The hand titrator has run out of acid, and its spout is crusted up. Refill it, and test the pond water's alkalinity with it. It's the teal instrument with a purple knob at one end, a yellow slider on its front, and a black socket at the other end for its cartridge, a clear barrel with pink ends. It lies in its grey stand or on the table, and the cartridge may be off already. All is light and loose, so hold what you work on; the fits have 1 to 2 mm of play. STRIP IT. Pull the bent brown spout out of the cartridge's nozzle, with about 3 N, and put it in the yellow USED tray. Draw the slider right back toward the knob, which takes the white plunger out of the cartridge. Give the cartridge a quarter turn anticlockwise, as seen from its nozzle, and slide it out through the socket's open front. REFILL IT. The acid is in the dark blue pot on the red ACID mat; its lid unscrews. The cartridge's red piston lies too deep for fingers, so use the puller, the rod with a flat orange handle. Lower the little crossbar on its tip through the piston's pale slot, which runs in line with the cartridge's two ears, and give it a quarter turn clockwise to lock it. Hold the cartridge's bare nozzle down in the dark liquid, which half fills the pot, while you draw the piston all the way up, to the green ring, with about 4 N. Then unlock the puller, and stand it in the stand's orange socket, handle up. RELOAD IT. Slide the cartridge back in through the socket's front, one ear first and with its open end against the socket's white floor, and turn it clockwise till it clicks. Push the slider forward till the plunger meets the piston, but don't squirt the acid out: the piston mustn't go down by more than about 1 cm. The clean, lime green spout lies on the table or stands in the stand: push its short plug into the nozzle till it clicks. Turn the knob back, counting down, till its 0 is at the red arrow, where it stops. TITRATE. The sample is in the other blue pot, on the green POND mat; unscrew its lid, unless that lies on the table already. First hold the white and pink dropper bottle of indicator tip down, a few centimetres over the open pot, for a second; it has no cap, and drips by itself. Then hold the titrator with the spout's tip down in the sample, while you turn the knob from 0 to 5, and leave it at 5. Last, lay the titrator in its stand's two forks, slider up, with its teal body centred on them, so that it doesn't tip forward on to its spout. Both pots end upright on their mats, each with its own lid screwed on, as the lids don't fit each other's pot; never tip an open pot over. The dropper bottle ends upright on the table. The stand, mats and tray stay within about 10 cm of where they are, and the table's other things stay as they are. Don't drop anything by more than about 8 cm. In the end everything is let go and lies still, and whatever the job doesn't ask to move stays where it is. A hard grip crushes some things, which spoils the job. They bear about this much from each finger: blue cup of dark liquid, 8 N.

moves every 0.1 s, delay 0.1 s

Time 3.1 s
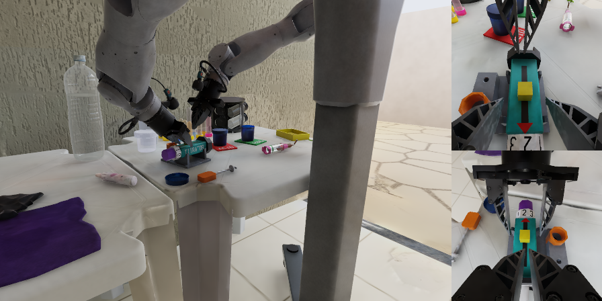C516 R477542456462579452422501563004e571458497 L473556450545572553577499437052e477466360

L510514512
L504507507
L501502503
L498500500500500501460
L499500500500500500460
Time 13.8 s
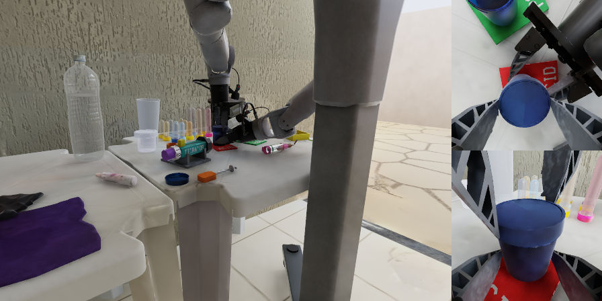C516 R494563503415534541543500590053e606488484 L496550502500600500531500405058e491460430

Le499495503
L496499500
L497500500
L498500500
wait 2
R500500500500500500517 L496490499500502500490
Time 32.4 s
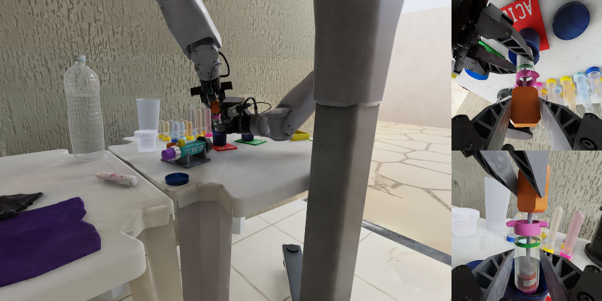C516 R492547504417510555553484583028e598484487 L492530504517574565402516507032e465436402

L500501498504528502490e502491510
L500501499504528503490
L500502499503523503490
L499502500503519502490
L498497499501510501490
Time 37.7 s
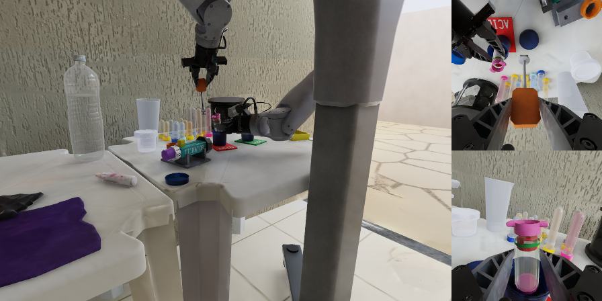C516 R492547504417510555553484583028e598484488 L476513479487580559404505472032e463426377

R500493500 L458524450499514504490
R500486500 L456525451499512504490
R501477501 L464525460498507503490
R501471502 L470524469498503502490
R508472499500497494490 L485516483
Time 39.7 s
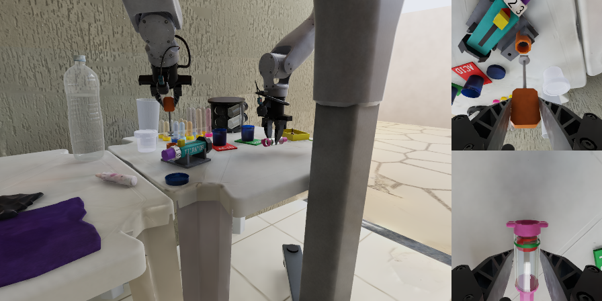C516 R544561479501600500442501581028e595446512 L459524460494580560401500489032e467427357

hold
hold
R502501500
R502501500
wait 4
R500505499 L501505498
R500509499 L502511497499500499490
R501511499499501500490 L502516497
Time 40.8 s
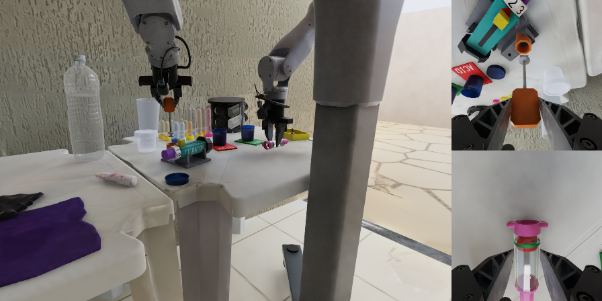C516 R544563479501600500441501581028e591445511 L459527460494580560401501489032e466428359

R501511499e488498497 L501516500
R501507499e485494497 L500518500497501500490
R498501502 L500519501496500500490
R498499502501500500519 L500521506492500499490
R498499501501500500519 L500523509488501498490
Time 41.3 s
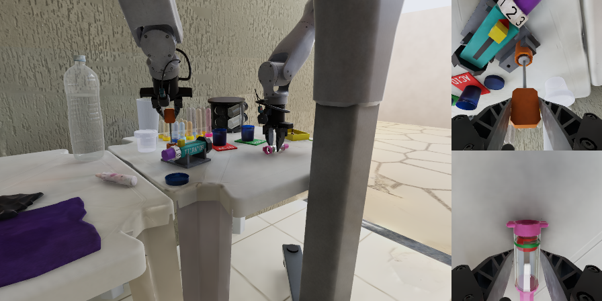C516 R544566479502600500442501582030e589444511 L459535460495584554401501488032e464429366

R495488502500502503516e499486503 L500519509491501499490
R492476502499504506500e506478507 L500515506495501500490
R481470511500511516500 L500509501
R472471515499519525500 L500502501
R471479517497523529524 L500500500500500499514
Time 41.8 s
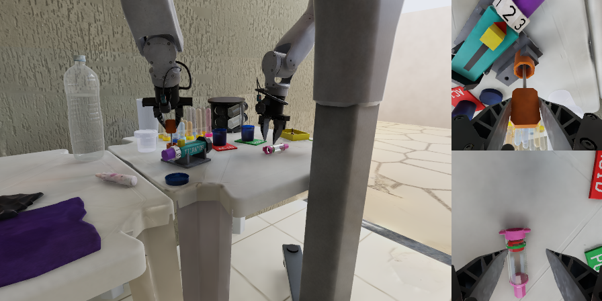C516 R534554483474596501460488591051e598442513 L459542463496589546401501490032e463430375

R472487517496524531524 L501499500500500499514
R473496517496524531514 L499487500499497499513
R474501516496523530500 L498474500498495499500
R474506515497523529500 L497467517497485496500
R474509515497523529500 L497468530495475494500
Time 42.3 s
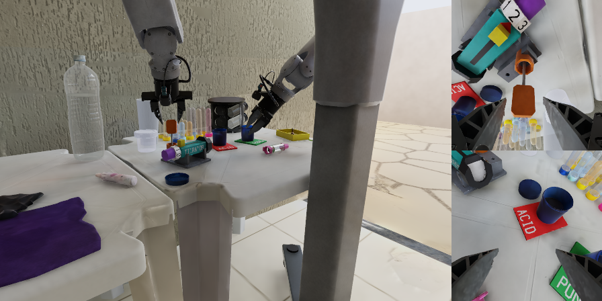C516 R516550493427566519511484598070e610455509 L458533465493591540404505471045e463428380

R471514512496523529500 L503477542493469492532
R469519512496522529500 L507488545492465491532
R474523507497516522500 L514503544491464491519
R481526502498511514500 L517513541491464491500
R489515500499505507500 L522524535490463490500
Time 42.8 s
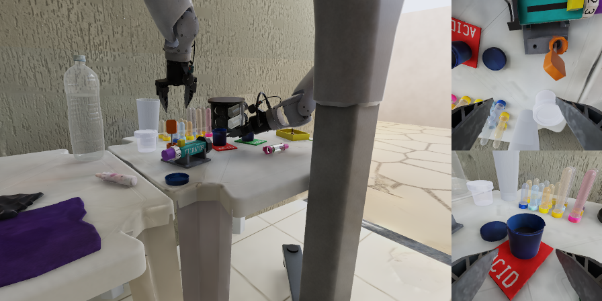C516 R504557500415535540542499591070e605473500 L461531482489597520440509421077e466432401

R496506496 L525530532491463490500
L529541524491466491500
L531548516492469491500
L525544507494479494500
L516535502497488497500
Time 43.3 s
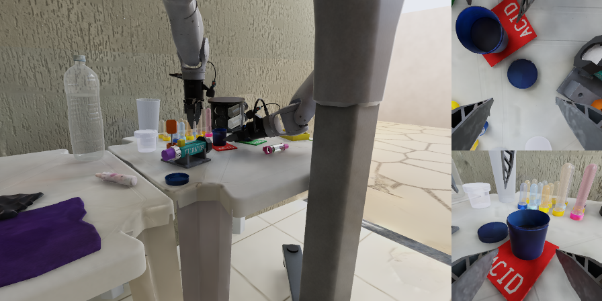C516 R503559499415534540543500590070e603477496 L475552492499600500495500400077e478446423

L508518500499495498500
L503506500
hold
hold
hold
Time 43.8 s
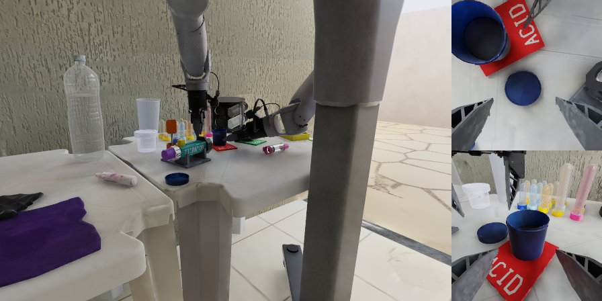C516 R503559499415534540543500590070e602477496 L476555492500600500498500400077e482452426

hold
R493504504499501500490 L500510501500499500493
R485507507499501500490 L501520501500499500493
R481507507500500500494 L502524500500500500495
R482506506 L501522499
R486505505 L499517498
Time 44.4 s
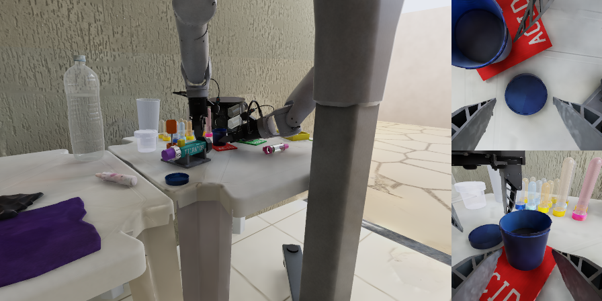C516 R496562503416535541544501590060e598479493 L477564493501600500498500400070e486456428

R489504503 L499513498
R494503501 L499507499
R498502499 L500503500
R500501499500500500485 L500500500500500501479
R500501499500500500485 L499500499500500501479
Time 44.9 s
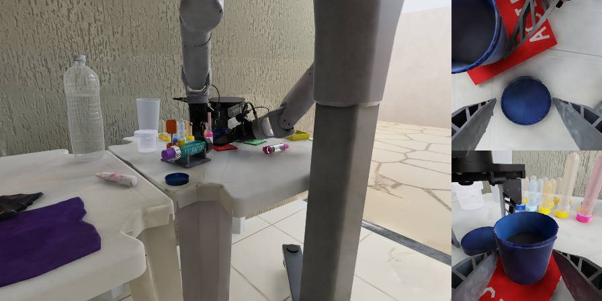C516 R494562504416535541544500590054e596480492 L477566493500600500499500400061e489458429

R500500499500500500491 L499500499500500500488
R500500499500500500492 L498500499500500500490
R500500499500500500492 L498500499500500501490
R500500500500500500492 L499500500500500500490
L498489503
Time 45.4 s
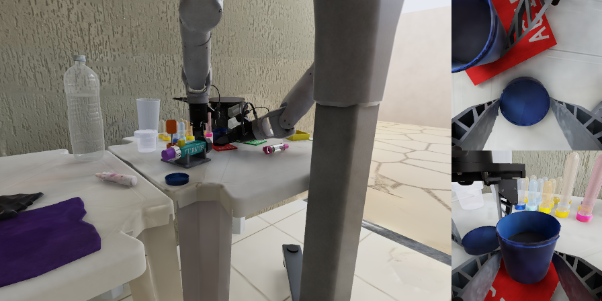C516 R494562504416534541544501590053e596480492 L477566492500600500498500400059e488457429

L498479506500498500490
L498466517500495500490
L498459523500492500490
L504460530501487501490
L510466531501483500490
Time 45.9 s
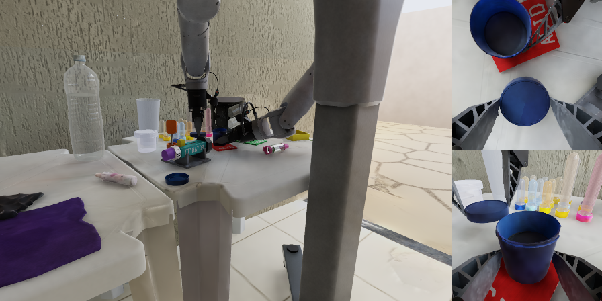C516 R494562504416534541544501590053e596480492 L476550501500600499515499401059e488452432

L521476524501482500490
L527482516501480500490
L536492504501482499490
L540499497501485499490
L531506491500491499490
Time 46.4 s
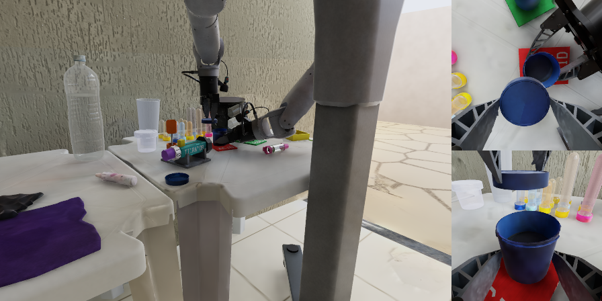C516 R494562504416534541544501590053e596480492 L490544505499600500546501411059e490450434

L523510490500495499490
L512506493
L506502497
hold
hold
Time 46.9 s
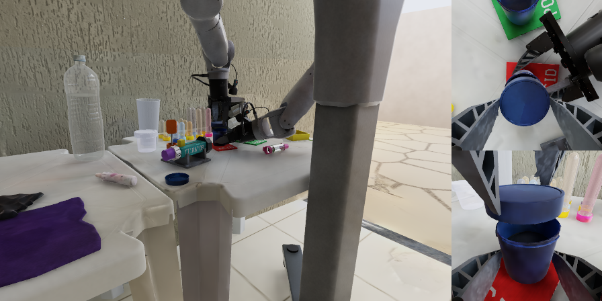C516 R494562504416534541544501590053e596480492 L494547503500600500549500413059e489452433

hold
L502505502
L504510502
L505512501
L503511500
L501510500
L501510500
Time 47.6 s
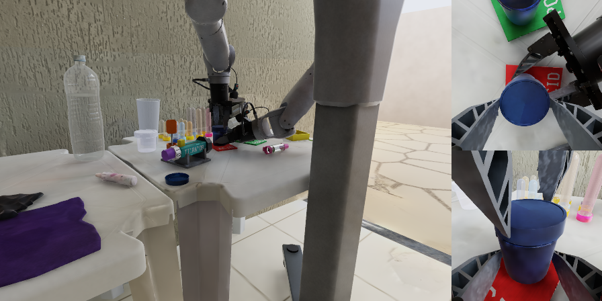C516 R494562504416535541544500590053e596480492 L495551503500600500549500413059e490454433

L501506500
L501502500
hold
hold
L501501501500511500490
L501501501500522500490
